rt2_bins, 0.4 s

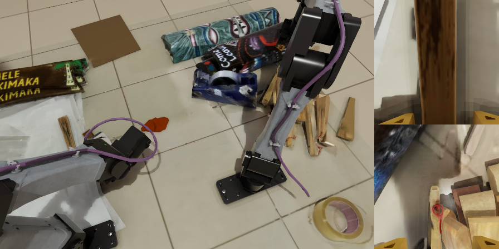R 324 -526 142, 16 -16 -97, -73 -69 0, 36. L 189 118 13, 47 20 -86, 38 -93 -1, 32. Camera -133 -8 697, 48 -16 -86, -34 -94 -1

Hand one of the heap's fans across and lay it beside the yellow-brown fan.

0 136 123 94 151 150 129 155 128 128 130 128 128 128 255
